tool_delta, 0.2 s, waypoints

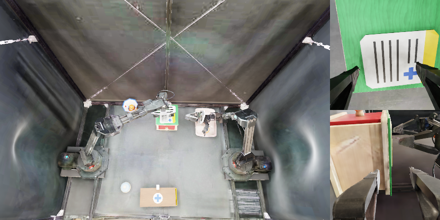R 163 1144 498, -100 -1 -4, 1 -100 -1, 36. L 11 1120 495, 8 99 11, 100 -8 3, 72. Camera 1258, 1 90 43, 100 -1 0

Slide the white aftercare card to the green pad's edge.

R500500500500500500501 L501497511501500500501
